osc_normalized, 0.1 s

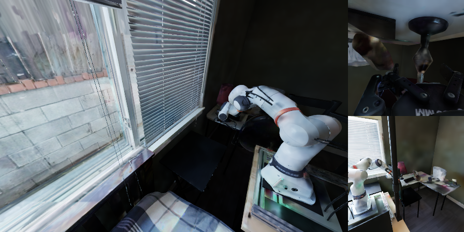R 723 472 99, 95 17 -27, -20 97 -10, 85. Camera -662 238 777, 70 48 -52, 57 -82 2

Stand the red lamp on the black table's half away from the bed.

[0.022, 0.008, -0.013, 0.000, 0.000, 0.000, -1.00]
